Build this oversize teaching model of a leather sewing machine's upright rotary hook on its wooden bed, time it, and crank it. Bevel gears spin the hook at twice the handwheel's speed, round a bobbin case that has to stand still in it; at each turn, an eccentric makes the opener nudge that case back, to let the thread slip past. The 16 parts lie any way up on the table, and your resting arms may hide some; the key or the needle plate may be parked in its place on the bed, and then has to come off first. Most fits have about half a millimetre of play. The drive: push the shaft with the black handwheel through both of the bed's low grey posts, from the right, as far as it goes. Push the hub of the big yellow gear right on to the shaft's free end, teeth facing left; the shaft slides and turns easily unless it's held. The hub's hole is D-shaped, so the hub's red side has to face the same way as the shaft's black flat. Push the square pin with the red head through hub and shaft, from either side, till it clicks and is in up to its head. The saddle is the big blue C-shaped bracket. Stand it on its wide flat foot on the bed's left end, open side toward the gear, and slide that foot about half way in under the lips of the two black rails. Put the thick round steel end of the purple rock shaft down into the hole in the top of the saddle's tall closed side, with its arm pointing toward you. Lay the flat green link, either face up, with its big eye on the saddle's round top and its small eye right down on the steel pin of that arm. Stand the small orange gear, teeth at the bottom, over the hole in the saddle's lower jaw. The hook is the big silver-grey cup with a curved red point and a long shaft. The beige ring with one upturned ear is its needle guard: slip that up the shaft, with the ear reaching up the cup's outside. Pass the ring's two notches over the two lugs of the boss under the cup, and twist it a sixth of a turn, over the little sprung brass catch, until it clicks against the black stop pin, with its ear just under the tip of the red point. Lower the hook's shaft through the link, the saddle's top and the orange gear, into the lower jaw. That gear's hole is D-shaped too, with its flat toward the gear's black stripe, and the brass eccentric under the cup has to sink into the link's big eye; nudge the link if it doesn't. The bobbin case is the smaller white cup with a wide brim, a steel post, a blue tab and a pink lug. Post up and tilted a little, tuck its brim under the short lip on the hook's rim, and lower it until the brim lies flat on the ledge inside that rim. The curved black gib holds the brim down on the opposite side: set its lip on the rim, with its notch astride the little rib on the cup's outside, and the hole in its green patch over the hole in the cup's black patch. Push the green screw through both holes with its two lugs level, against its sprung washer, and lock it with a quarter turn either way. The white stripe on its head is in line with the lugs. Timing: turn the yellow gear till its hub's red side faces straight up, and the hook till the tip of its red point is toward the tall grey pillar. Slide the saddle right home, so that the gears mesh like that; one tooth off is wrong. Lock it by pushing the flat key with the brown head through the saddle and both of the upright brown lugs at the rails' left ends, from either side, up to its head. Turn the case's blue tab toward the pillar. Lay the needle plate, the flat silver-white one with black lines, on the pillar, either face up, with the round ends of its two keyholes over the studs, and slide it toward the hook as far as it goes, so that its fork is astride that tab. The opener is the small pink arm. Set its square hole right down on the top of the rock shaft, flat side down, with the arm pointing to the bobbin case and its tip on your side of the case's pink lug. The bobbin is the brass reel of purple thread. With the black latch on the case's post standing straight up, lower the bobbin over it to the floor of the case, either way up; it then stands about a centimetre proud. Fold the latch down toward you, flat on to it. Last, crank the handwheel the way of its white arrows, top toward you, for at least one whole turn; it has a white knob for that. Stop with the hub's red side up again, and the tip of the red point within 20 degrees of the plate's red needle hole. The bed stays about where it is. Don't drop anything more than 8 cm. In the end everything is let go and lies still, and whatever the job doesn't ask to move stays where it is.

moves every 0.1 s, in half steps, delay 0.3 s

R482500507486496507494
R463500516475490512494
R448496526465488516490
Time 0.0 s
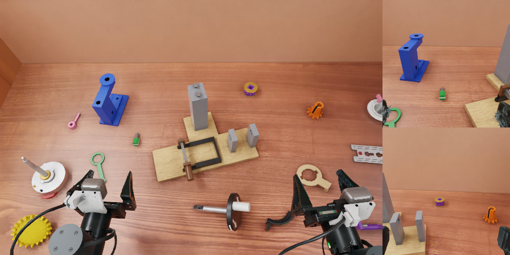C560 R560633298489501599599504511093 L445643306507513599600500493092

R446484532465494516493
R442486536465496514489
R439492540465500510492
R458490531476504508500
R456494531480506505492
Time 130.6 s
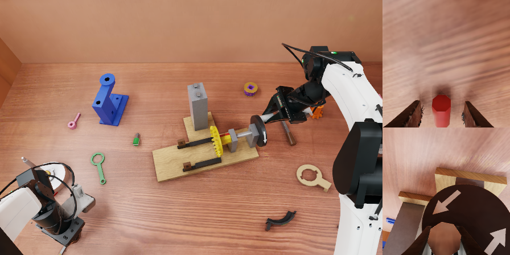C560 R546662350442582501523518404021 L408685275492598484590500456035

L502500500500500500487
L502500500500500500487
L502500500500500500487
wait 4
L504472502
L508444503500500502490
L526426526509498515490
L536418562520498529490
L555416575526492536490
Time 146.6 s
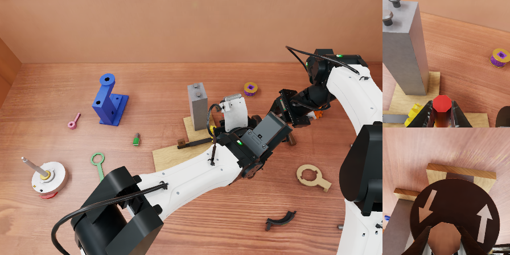C560 R547661347442582502523518404021 L516648344482550585597496523013

L495520486
L495518486
L495518486
L495518486
L495518486
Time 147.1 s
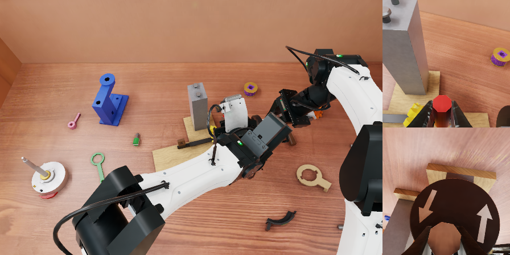C560 R547661347442582502523518404021 L516649344482550585597497523013

L497512488
L497510490
L499510492
L499510492
L499510492
L499510492
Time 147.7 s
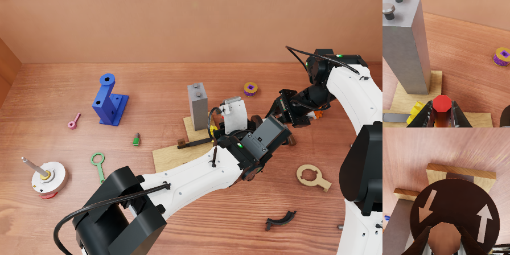C560 R547661347442582502523518404021 L515649343481549585597498524013

L499510492
L499510492
L500510494
L500510494496504502490
L502510494494504502490
L502510494494504502490
L502510494494504502490
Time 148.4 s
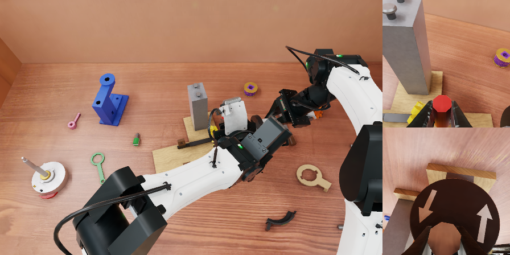C560 R547661347442582502523518404021 L515649343480548585597497524013

L502508496494504500490
L502508494494504500490
L502508494494504500490
L504508494494504500490
L501506492496504502490
L501504490496504502490
L501504488496504502490
L499504486496504504490
L499502488496504502490
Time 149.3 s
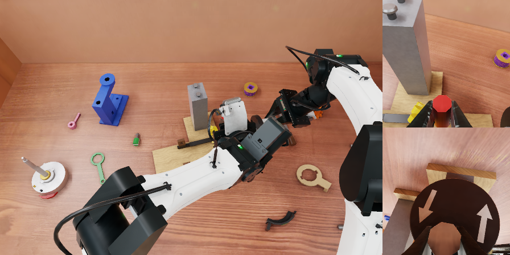C560 R547661347442582502523518404021 L515649343480548586597498524013

L501504490496504502490
L503504492494506500490
L503504492494506500490
L503504492494506500490
L503504492494506500490
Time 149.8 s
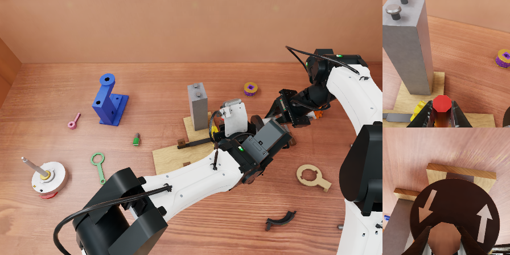C560 R547661347442582502523518404021 L515649342479547586597499525013

L503504492494506500490
L503504492494506500490
L504504494494506500490
L504502496
L502492502
L502492502
L502492502
L502492502
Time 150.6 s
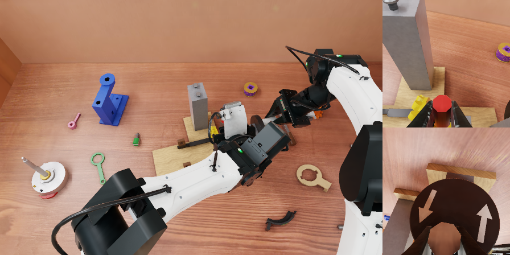C560 R547661347442582502523518404021 L515651341480549585597500523013

L502492502
L502492502
L502492502
L502490502
L502490502
L502496502
L504502502
L502508500500502500490
L502516498
L502516498498502500490
L502522498
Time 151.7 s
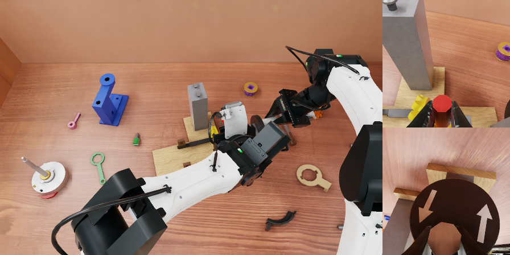C560 R547661347442582502523518404021 L515651341481549585598501522013

L502526496
L502530496
L504532494
L503536492
L501536492
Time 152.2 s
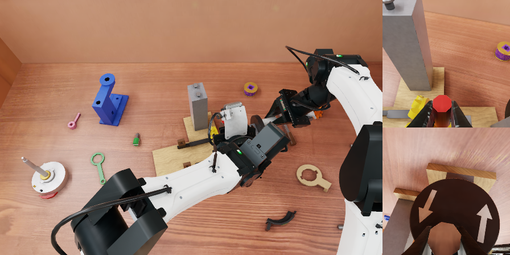C560 R547661347442582502523518404021 L515651341481548586598500521013

L501534492
L501534492
L501532492
L501532492494500500490
L501532492
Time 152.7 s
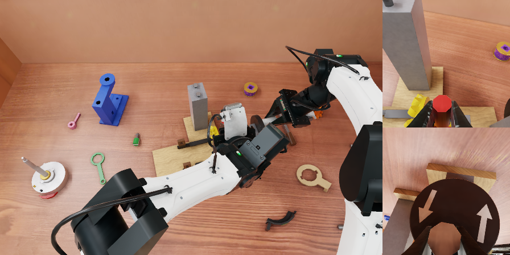C560 R547661347442582502523518404021 L515652341482548586598500521013

L502532494
L502532494
L501532492
L501532492
L502532494
L502532494
L501532492
L501532492
L502532494
L502532494
L501532492
L501532492
L502532494
L502532494
L502532494
L501532492
L502532494
L502532494
L502532494
L501526490506498502490
L501522488518494503490
L499518488516494505490
L501508492511496507490
L502506496506496506490
L502506496504498506490
L502506496504498506490
L502506496504498506490
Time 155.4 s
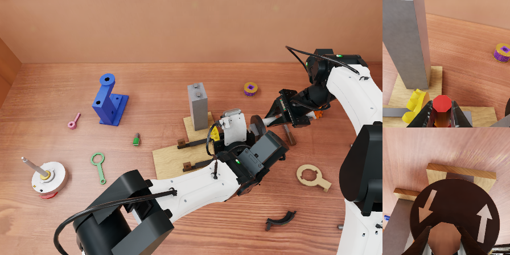C560 R547661347442582502523518404021 L515654340482544588598497522013

L502506496504496506490
L502504496504496506490
L502504496504498504490
L502504498
L500506498
L500504498
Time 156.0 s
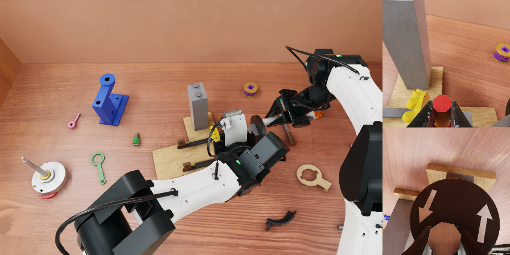C560 R547661347442582501523518404021 L515654340481543588598498522013

L500504498
L500504498
L498498504502498500490
L497492508502498498490
L497492508
L499492508
L499492508
L499492508
L499492508
L499492508
L499492508
L499492508
L499492508
L500492506
L502492506
L502492506
L504496500
L504500496500500500490
L504500498
L500500500500500500514
L502500500500500500508
L500500500500500500505
hold
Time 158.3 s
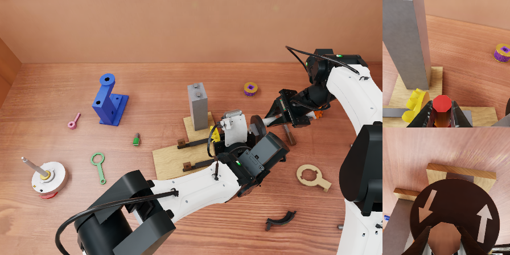C560 R547661347442582501523518404021 L515654340481543588598498521014

hold
hold
L498496500
L498496500
L498496500
L498496500
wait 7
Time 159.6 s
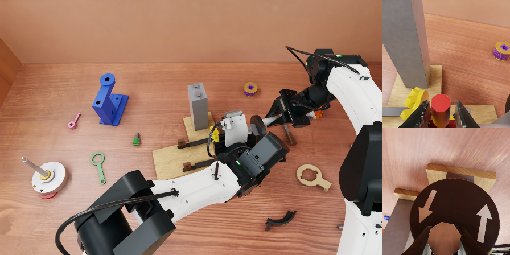C560 R547661347442582501523518404021 L516655340482543588598498521021

hold
hold
L503496492
L505492484
L508482471
L510474465
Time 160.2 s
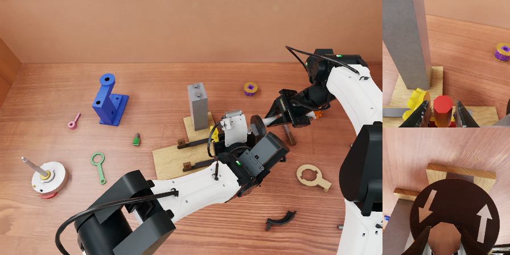C560 R547661347442582501523518404021 L515655339481543588598499521021

L508468475503498492500
L505436488497496488479
L502404498491494485479
L511404507499494478495
L515424511504496472500
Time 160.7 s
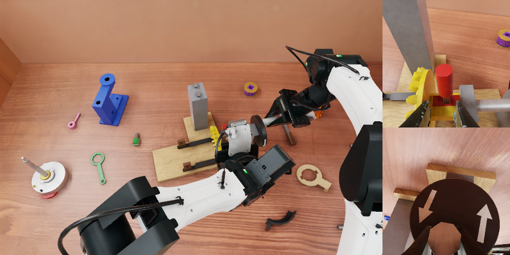C560 R547661347442582501523518404021 L515657333478547586598509520005

L508460505503500480500
L502480502499500488500
L502480502499500490500
L502478502501500490500
L502478504501500490500
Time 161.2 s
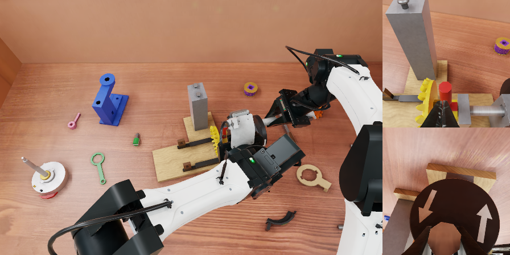C560 R547661347442582501523518404021 L517647333479549585597504523000

L502478504501500490500
L502476504501500490500
L502478504501500490500
L502478504501500490500
L502478504501500490500
L502478504501502490500
L502478504501502490500
L502478504501502490500
L500478502501500492500
L500480502501500492500
L500480502501500492500
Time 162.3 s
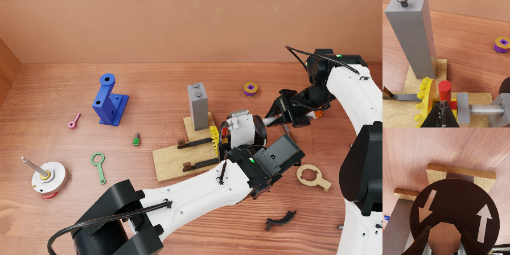C560 R547661347442582501523518404021 L517647333479549585597503523000

L500480502501500492500
L500480502501500492500
L500480502501500492500
L500480502501500492500
L500480502501500492500
L500482502502500494500
L500488504
L500494504
L500498504
L498498504
L497500514
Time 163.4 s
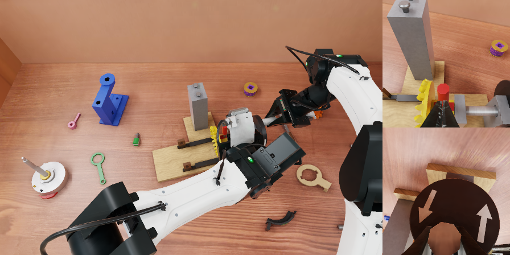C560 R547661347442582501523518404021 L517645333481549585597500522000

L493504522
L490508529
L488512529
L488516525496502506500
L491520515495504508500
L491522515495504508500
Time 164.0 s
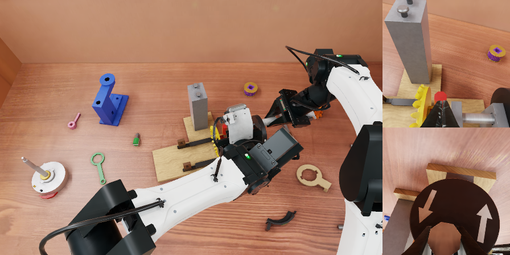C560 R547661347442582501523518404021 L517644336482548586597495524000

L491524515495502508500
L487528517495502510500
L489528517497502510500
L491530513495502510500
L490534507493502511500
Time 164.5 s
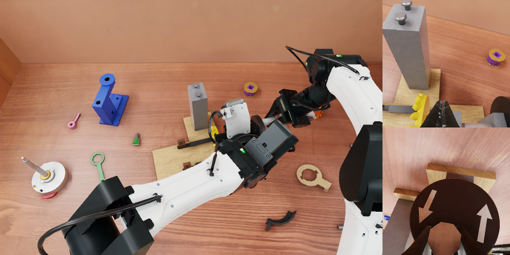C560 R547661347442582501523518404021 L516644339482548586597494523000

L492534505493502511500
L492534503493502511500
L492532503495502510500
L492532503495502510500
L490532503495502512500
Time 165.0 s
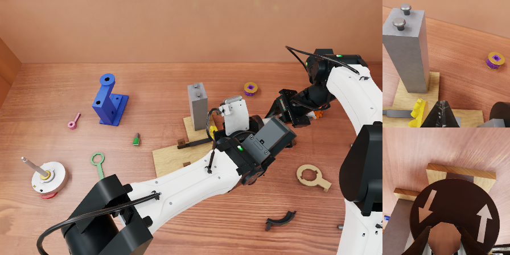C560 R547661347442582501523518404021 L516643340483548586597493523000

L490534503493502513500
L490534503493500513500
L490534503495500510500
L490534503495500510500
L490534503495500510500
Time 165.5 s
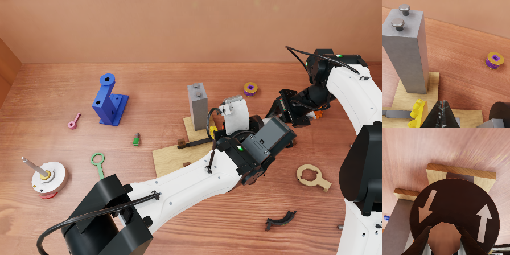C560 R547661347442582501523518404021 L516643340483548586597494523000

L490534503495500510500
L490534503495500510500
L490534503495500510500
L490532503495500510500
L492530501495500510500
L494522498497502508500
L496514498
L496512498
L498508498
L498508498
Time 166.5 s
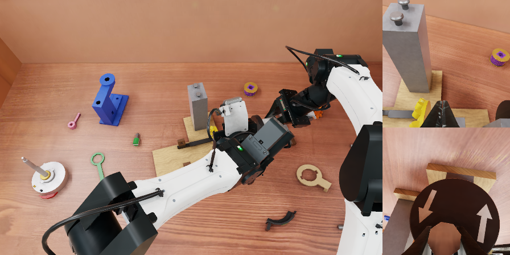C560 R547661347442582501523518404021 L515646340482549585597497522000

L498508498
L498508498
L498508500
L498508500
L498506500
L498506500
L498506500
L498506500
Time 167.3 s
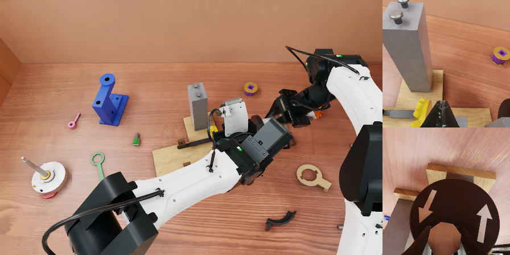C560 R547661347442582501523518404021 L515647340482549585598499522000

L498506500
L498506500
L500504500
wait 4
L500506498498500500500
L500512496
L504516494496502500500
L505520492494502500500
L507520491494502500500
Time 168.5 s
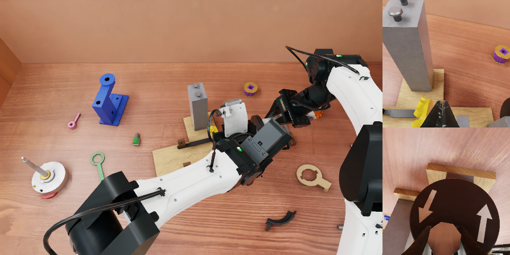C560 R547661347442582501523518404021 L515648340481549585598499522000

L507520489494504498500
L507518489494504498500
L507520487494504498500
L509520489494504498500
L509524487492504499500
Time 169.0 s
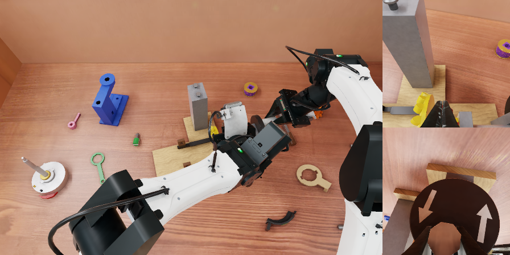C560 R547661347442582501523518404021 L514651340481551584598502521000

L509528487492504499500
L511532485490506499500
L511538485488506499500
L511542483488506501500
L511540483490504501500
L509530485494504498500
L509536485494504498500
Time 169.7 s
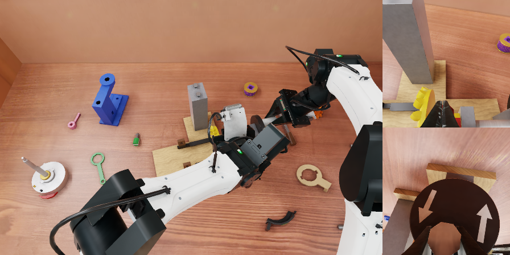C560 R547661347442582501523518404021 L515654339481553583598503520000

L507542484492504499500
L509546481490504501500
L509552481488504501500
L507552482488504501500
L509552479488506501500
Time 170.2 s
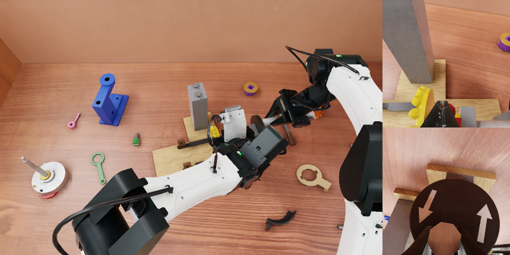C560 R547661347442582501523518404021 L515654340481552584598502521000

L507550480486506501500
L507550480486506503500
L507550480486506503500
L507550480486506503500
L507550478486506503500
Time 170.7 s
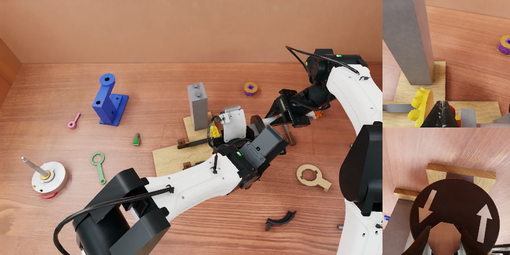C560 R547661347442582501523518404021 L514654340481550584598501522000

L507550478486506503500
L507536482488504501500
L505524486492502501500
L503510492496500498500
L504498498500500496500
L508486493502500496500
L511476487504500496500
L513472481
L513470479504500496500
L516466477504500494500
L518464475503500492500
L522462476503502488500
L522460476505502486500
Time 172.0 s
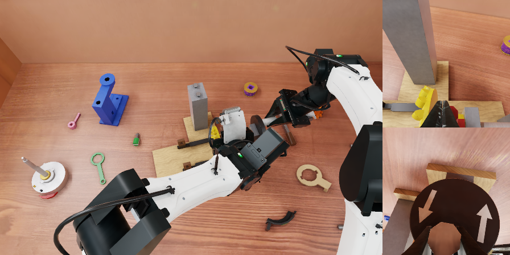C560 R547661347442582501523518404021 L514654339478549584597504523000

L525458480505502486500
L519456485505502486500
L519454491507500485500
L520452493507500485500
L520452495507502485500
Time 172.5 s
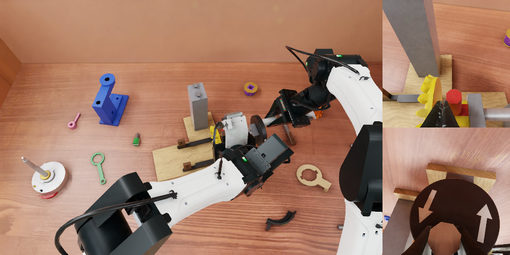C560 R547661347442582501523518404021 L514655335477551583597506523000

L522450495509502483500
L522450497509502483500
L522452497509502483500
L522452495509502485500
L520452495507502485500
L520452495507502485500
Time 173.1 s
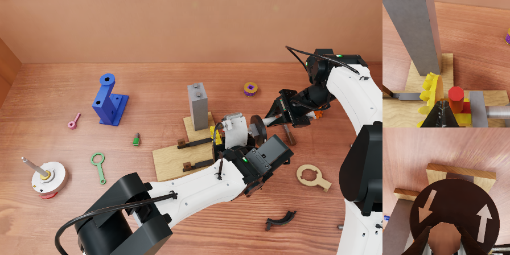C560 R547661347442582501523518404021 L514655335477551583597506523000

L520452495507502485500
L520452495507502485500
L520452495507502485500
L520452495507502485500
L520452495507502485500
L518456497507502485500
L514470499505500490500
L508488499
L506498500
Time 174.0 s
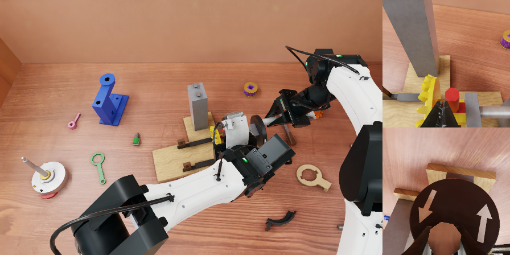C560 R547661347442582501523518404021 L515651334480550584597502522000

hold
hold
hold
hold
hold
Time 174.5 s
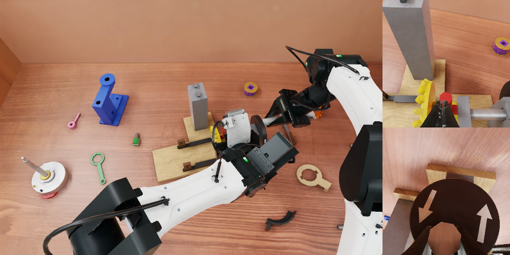C560 R547661347442582501523518404021 L516649334481550585597499523000

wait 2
L500504500
R500500496 L500504500
R502498494 L500504500
R501498492 L500504500
R499500492
R499500492 L498504500
R499500490 L498504500
R499498490
R499500490
R499500490 L498504500
R499500490 L498504500
R499500492 L498504500
R499500492
R499500492
R499500492
R499500492
R499500492
R500500494
hold
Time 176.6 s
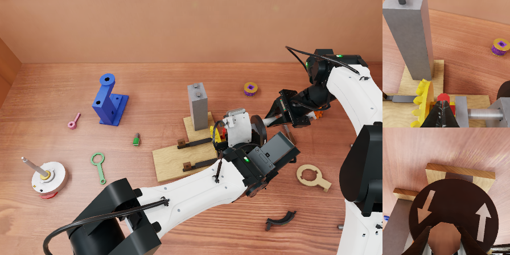C560 R547660346442582501523518404021 L516648334481549585597499523000

hold
hold
hold
hold
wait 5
R502496502502500500490
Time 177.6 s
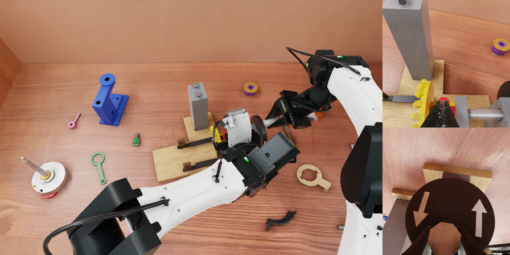C560 R547660345443582501523518404021 L516649334481550585597499523000

R504490506504502500490
R504490506
R504490506
R504490504
R504490506
R500494502502500500490
R496498500500498500490
R494500498
R496500500500498500526
R498500500500500500526
R498500500500500500520
hold
R498496504
R498494504
R498494504
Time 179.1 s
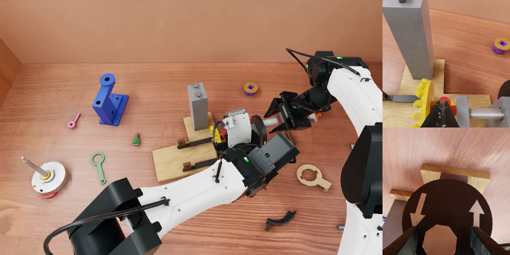C560 R547661345443582500523517404045 L516649334481550585597499523000

R498494504
R498494504
R498496504
R498494504
R498494504
R498494504
R498496504
R498494506
R498494504
R498494504
R498496506
R498496506
R498496504
R498494504
R498494504
R498496504
R498496506
R498494504
R498496504
R498496506
R498496504
R498494504
R498496504
R498496504
R517496509 L473494510492500503514
R533496512 L445488520484502505509
R545496519 L425480525478502505505
R542502521 L443468520484504501500
R543516519 L449456517486508495509
R543524517 L443458516482512497509
R549522519 L429462519478512499505
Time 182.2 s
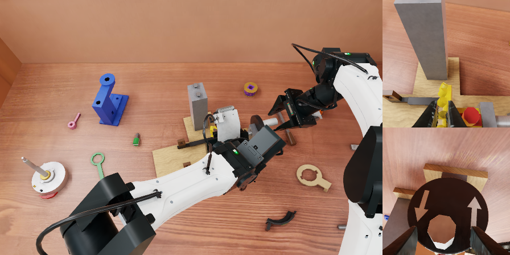C560 R552658346443582503522519404045 L506650338476555580597505525008

R539522517 L423460521478512497509
R523520513 L427460519480516495509
R509518507 L433462516480518495505
R505518508 L431464517482520495500
R505518508 L433464516484522495500
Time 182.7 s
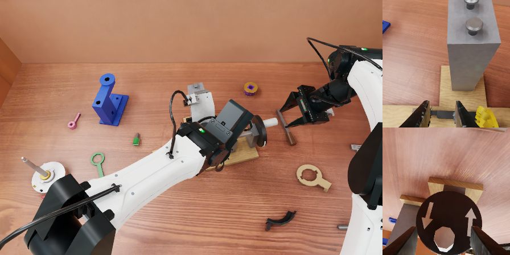C560 R559658348443582503523519404045 L492646343477564573597508523024

R505518508 L433466516484522493500
R504518506 L433470516485524493500
R504518506 L435474516487524493500
R502516504 L439474516491526491500
R502512504 L439478516493526490500
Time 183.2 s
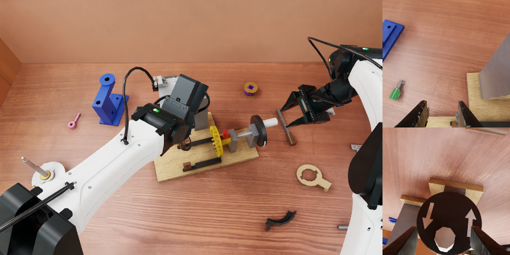C560 R559658348443582503523519405045 L475643348482573566598509518025

R504510504 L437484518495528490500
R502510504 L441486518497528490500
R502510504 L443492518499528490507
R504510504 L445494520501528490507
R502510504 L445498520501528490500
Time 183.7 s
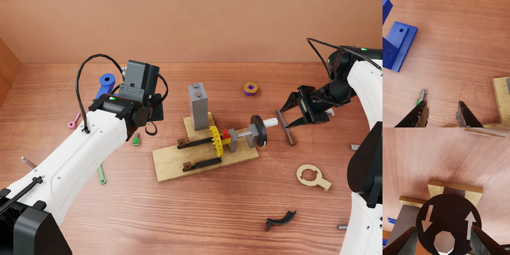C560 R559659348443582502524519405045 L457644353488578561599506511025

R504510504 L445506520503530492509
R504510504 L445514522505530492509
R502510504 L449524519503530492500
R502510504 L449528521504530494509
R502510504 L449524521506530494509
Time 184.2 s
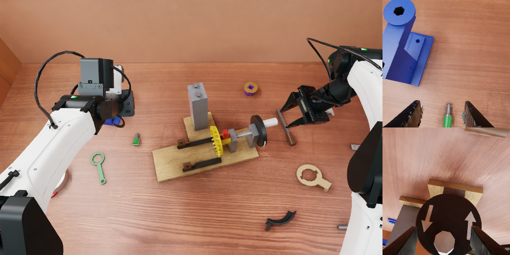C560 R559659348443582502524519405045 L439646359497577564600502502040

R504510504 L453520521508528493500
R502510504 L473512514506524494500
R502510504 L481506513508524495509
R502508504 L485500515510522495509
R502508504 L481498515510520495500
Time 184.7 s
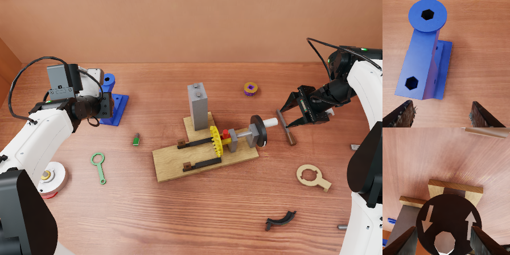C560 R559659348443582502524519405045 L427652362503576565600501495048

R502508504 L483498511510518495500
R502508502 L489494513510516495500
R502508502 L493490513510514495500
R502508502 L495492510508514495500
R502508502 L493490511508514497500
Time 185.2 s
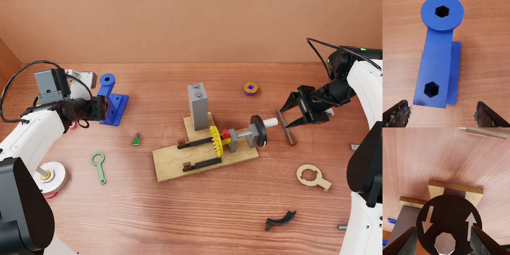C560 R559660348443582502524519405045 L422655365507574567599500489057

R502508502 L491488513510512497500
R502508502 L493484515510512497500
R502508502 L499484512508510495500
R502506502 L503482510508510495500
R502504502 L503478510508510497500
